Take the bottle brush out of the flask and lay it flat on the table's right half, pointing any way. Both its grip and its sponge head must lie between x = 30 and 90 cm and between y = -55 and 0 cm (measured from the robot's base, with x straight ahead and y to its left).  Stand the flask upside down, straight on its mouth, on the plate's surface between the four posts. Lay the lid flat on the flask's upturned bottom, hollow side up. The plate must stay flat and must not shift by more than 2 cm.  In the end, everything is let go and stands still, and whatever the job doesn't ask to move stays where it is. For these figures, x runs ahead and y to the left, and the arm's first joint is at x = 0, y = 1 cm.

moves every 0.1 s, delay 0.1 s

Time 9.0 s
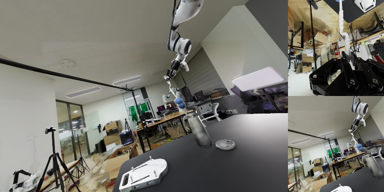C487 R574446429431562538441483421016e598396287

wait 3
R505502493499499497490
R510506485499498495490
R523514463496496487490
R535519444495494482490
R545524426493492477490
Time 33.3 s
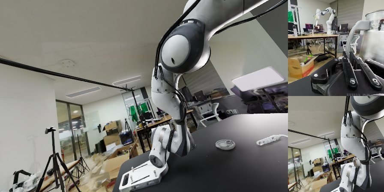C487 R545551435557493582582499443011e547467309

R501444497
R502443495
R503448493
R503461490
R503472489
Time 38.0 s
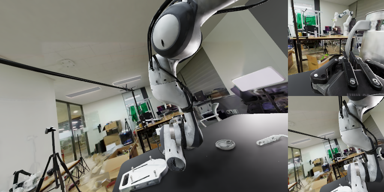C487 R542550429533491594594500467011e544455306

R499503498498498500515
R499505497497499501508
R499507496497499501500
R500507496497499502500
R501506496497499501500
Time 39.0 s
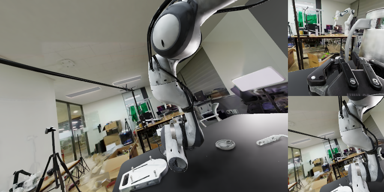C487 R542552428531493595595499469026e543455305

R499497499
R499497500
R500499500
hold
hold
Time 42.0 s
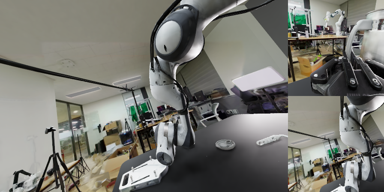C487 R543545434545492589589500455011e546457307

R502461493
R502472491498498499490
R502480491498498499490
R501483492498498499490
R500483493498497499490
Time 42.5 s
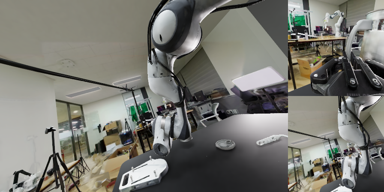C487 R544538434545492589589501455011e546450307

R499482494499497499490
R499482494
R500485494
R501491494
R503498495
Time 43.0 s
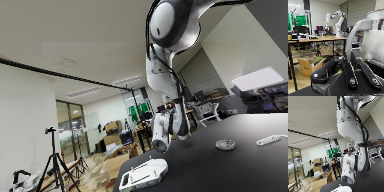C487 R543534433544493589590500456011e546446305

R503503497
R502505500
R500504502
R499502503
R498501503
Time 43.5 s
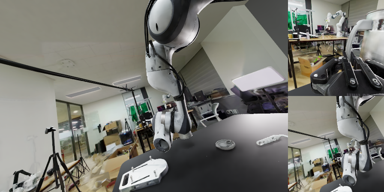C487 R544534432543493590590498457011e546444304

R499501503
R499501503
R499501503
R499501503
R499501503
R499501503
R499502503
R500502502
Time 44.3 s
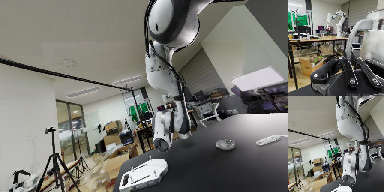C487 R544533432543493590590499457011e546444304

R500502501
hold
hold
hold
hold
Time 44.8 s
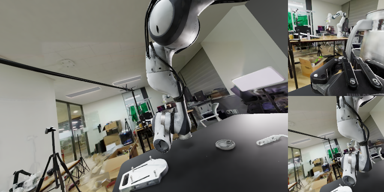C487 R543534433543493590590499457011e546445305

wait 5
R499497498500501503490
R497495496502500506490
R493487492505499514490
R488481488508498521490
R483472482511497529490
R480465477512497534490
R480463472513496537490
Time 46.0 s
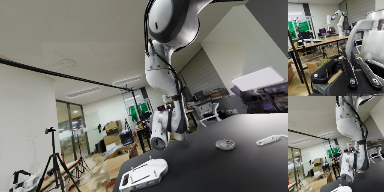C487 R539530432542493590589521460011e546442304

R480462468514496539490
R481465466514496539490
R482469465514496539490
R482474465514496540490
R482477466515496540490
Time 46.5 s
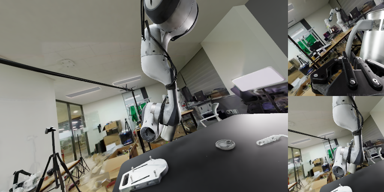C487 R530519426540497591569566472011e547432300

R482481467515497540490
R482484467514497539490
R482487468514497539490
R482489468514497540490
R482490468514498540490
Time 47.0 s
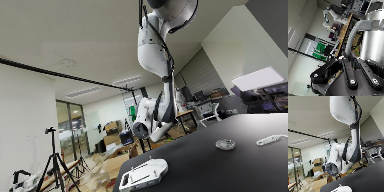C487 R522515419538499593530595489011e548425296

R482490469514498541490
R482491469514498541490
R482492469513498541490
R482493469513499541490
R482494469513499541490
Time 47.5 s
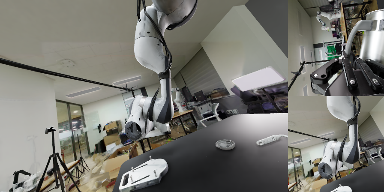C487 R513514412535502594480598506011e548423294

R483497469512499541490
R483501469512500541490
R484506469511500541490
R483510469511501541490
R483516470511501541490
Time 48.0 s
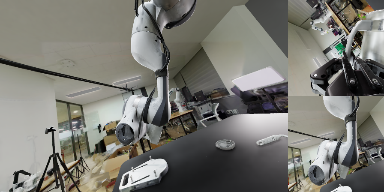C487 R505515405531505595435574518011e547422292

R483522471511502541490
R483529471510502542490
R482534472510502542490
R483537475509502538490
R483538479509503535490
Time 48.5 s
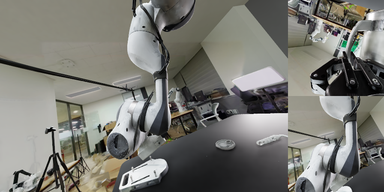C487 R498523396528509596408531524011e544425292

R485542485507502527490
R488545490506502520490
R492548494505502513490
R494549496504501508490
R494544498503500504490
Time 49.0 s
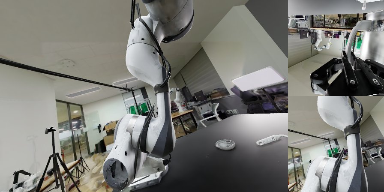C487 R495539392528511595404504527011e540435295

R493538499503500503490
R493528499503500502490e495531508
R493520499504499502490e497525507
R493514498503499502490
R495511499502500502490
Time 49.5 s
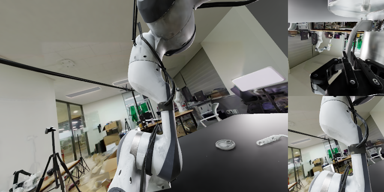C487 R494551391528510596404502528011e538445297

R497506499
R497504499
R498504498
R499504497
R499504497
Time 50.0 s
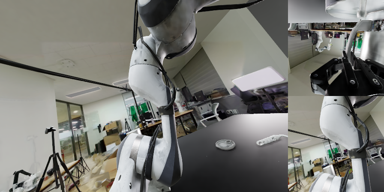C487 R493552392528509596404501528011e537448298

R499504497
R499503497
R499503498
R500502499
R500502499
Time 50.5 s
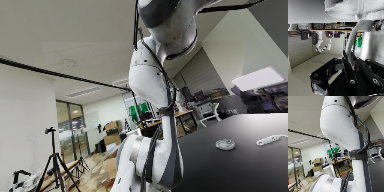C487 R493552391528509596404500528011e537448298

hold
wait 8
R500501499499499500515
R500500500499499500515
R500500499499499500515
R501500500499500500508
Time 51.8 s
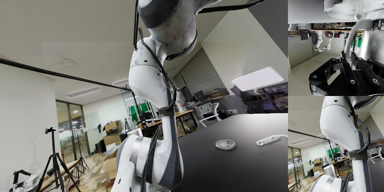C487 R493553391528509596404500528023e537449298

R499498492
R498497485e503494501
R496494472e502488498
R497490462499501501500
R513482464494504505500
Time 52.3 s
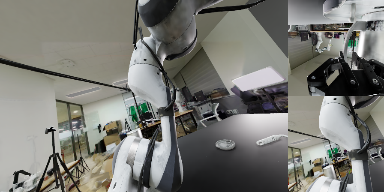C487 R490553387527510596404499527026e538447298

R530473469489508510500
R555462480482514516500
R572453489477517520500
R584453492473518523500
R590456491472518525500e587403492
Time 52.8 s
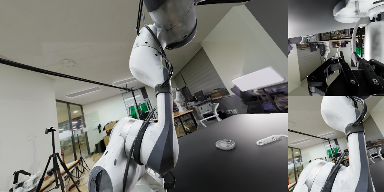C487 R499547380535530589409490540026e547434300

R595467486472519525500e586414483
R596478481473519525500
R596492479473519524500
R595501478473518524500
R594510479473518524495
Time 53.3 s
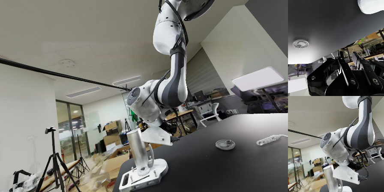C487 R530540381537569563426480565026e576409299

R594516481473518524495
R593520483473519524494
R590522485474519524500
R584524488477517523500
R578526491479516522500
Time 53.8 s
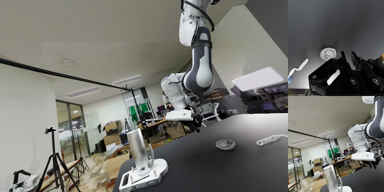C487 R566548377524593527449489585020e599404297

R571532492482514520500
R564537493484512519500
R552538497488509516500e547528512
R543536501491508513500e539529513
R528528505495506509500
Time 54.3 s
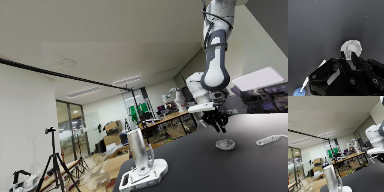C487 R595559373507600503464499593020e620409298

R518521506497504506500
R508512507498503504500
R503506506499502503500
R502502506500502502500
R502501504
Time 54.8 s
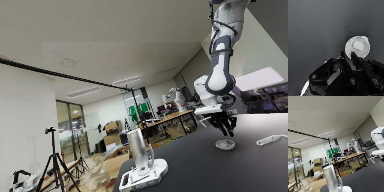C487 R601566373501600499466501594020e627415300

R503500504
R502500503
R503500503
R502501502
hold
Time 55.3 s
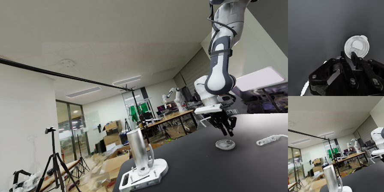C487 R602566374500600499467500594020e627415300

hold
hold
hold
hold
hold
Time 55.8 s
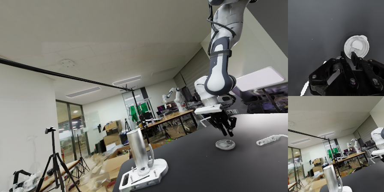C487 R601566374500600499467500594020e626416301

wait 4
R500504500500501500500
R499509500500502500500
R497518499500504500500
R494527500500505500500
R493531500500505500500
R494532502500504500500
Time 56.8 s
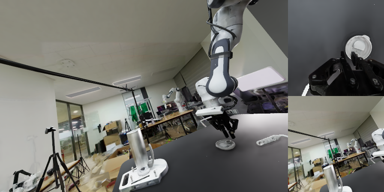C487 R602569373500600499469501595020e625417302

R496528503
R499525504
R500519504
R500515504
R499509503
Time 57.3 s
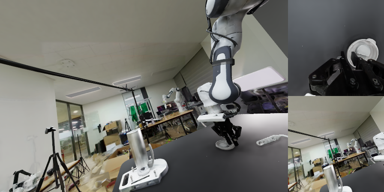C487 R600578373499600498472502596020e625423307

R499506503
R499504502
R499504502
R500504501501500499480
R499504501501500499480
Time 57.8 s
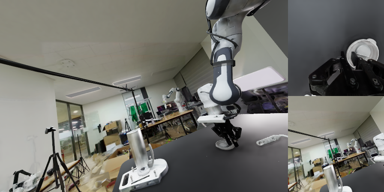C487 R600579374499600499473501596019e625424308

R500503500501500500483
R500502500500500500492
R500495500
R500489500
R500473500
R500457499
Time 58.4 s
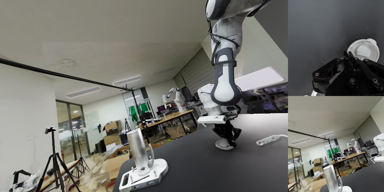C487 R600580374500600500473500596003e625424308

R501451497
R504450492
R505462485497499499497e494467477
R504474482496499499497e493474482
R503483480496499499497
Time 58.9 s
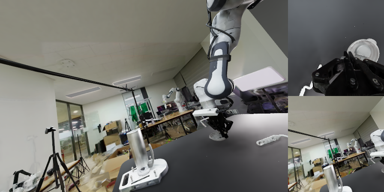C487 R600569379499600503474497597003e625419304

R502488481496499500497
R501489483496498500497
R502489485496498500497
R503489488497499499497
R502490492
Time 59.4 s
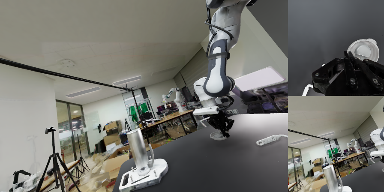C487 R600567376499600500473500596003e624416302

R501494495
R500498498
hold
R499503501
R499503502
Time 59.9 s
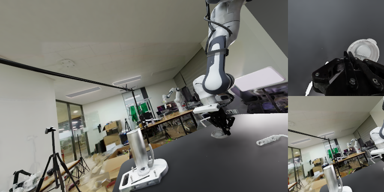C487 R600564373501600499473501596003e623413300

R499503503
R499503503
R499503503
R499503503
R499503503
R499503503
R491497504
R484491505
R464476507
R448463507
R435449507
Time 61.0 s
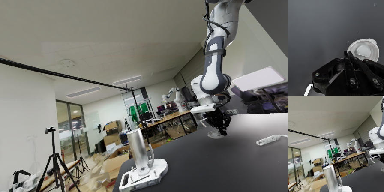C487 R594562375498600499472500596003e622413300

R430440506500501497497
R429436505501501496497
R429436504501502495497
R430437504501502495497e452473481
R431438505500503495497e454477483
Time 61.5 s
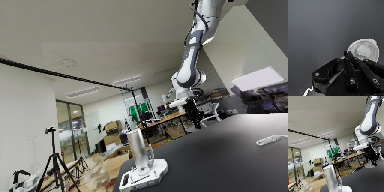C487 R564543377495600499470500596003e612406297

R430439507501503495497
R430438508501503495497
R429440509501503496497
R428441509501503497497
R427448510501503498497
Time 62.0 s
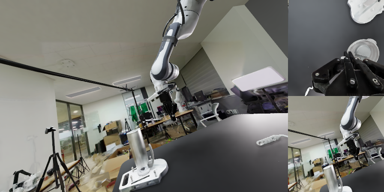C487 R536522379498600499470501595003e598401294

R426454510501504498497
R424465511500504498497
R421476512499504499497
R421489515499503499497
R422500519500503499497e450542532
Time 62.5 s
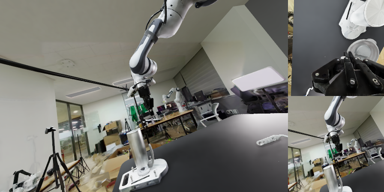C487 R507505379498600499470500595003e587404296

R430509520500504498497e449545529
R437513520501504497497
R449516519501504497497
R459516519502503497497
R474518518503503497497
